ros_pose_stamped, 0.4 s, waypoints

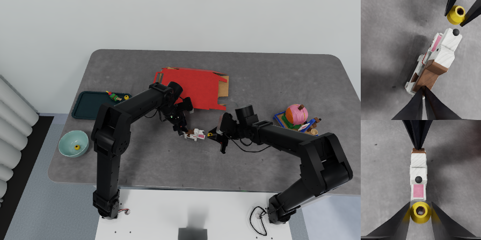R 296 -75 63, 21 73 -65, 96 -27 1, 21. L 321 31 58, -13 -48 -86, -95 -19 25, 0. Camera -137 34 872, 53 2 -85, 3 -100 -1
right_pose: {position: {x: 0.2962, y: -0.0749, z: 0.0631}, orientation: {x: -0.723, y: -0.550, z: -0.337, w: 0.250}}
right_gripper: {position: 0.0212}
left_pose: {position: {x: 0.3206, y: 0.0315, z: 0.0580}, orientation: {x: 0.765, y: -0.589, z: 0.098, w: 0.241}}
left_gripper: {position: 0.0000}

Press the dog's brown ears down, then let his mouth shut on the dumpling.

right_pose: {position: {x: 0.2938, y: -0.0724, z: 0.0627}, orientation: {x: -0.721, y: -0.550, z: -0.333, w: 0.257}}
right_gripper: {position: 0.0090}
left_pose: {position: {x: 0.3206, y: 0.0294, z: 0.0500}, orientation: {x: 0.763, y: -0.593, z: 0.097, w: 0.239}}
